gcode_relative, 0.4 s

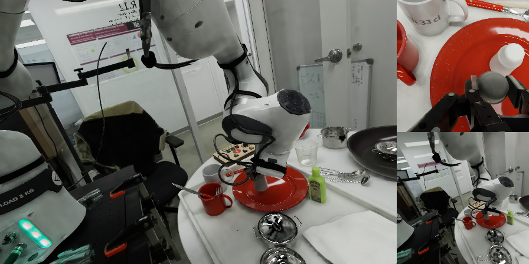R 560 -4 98, 3 57 -82, 100 -1 2, 39. Camera 246 -479 507, 29 89 -34, 88 -39 -28

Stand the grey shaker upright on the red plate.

G91 G1 X0.0 Y-0.4 Z-12.8 A0.0 B0.0 C0.0 S0.0
